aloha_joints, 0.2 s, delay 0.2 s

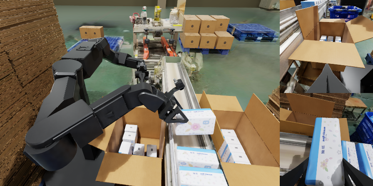R joints -81 71 74 -117 -74 -38 50, 495 -342 539, 85 2 -53, 11 -98 14, 56. L joints 9 -56 -20 107 59 -58 -19, 296 171 360, 13 -96 -26, -99 -13 0, 0. Camera 386 -788 933, -9 82 -56, 99 11 0
[0.157, -0.974, -0.347, 1.865, 1.022, -1.006, -0.327, 0.00, -1.417, 1.231, 1.285, -2.049, -1.287, -0.663, 0.870, 0.56]

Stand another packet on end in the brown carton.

[0.157, -0.974, -0.347, 1.865, 1.022, -1.006, -0.327, 0.00, -1.428, 1.535, 1.272, -2.207, -1.218, -0.021, 0.701, 0.15]
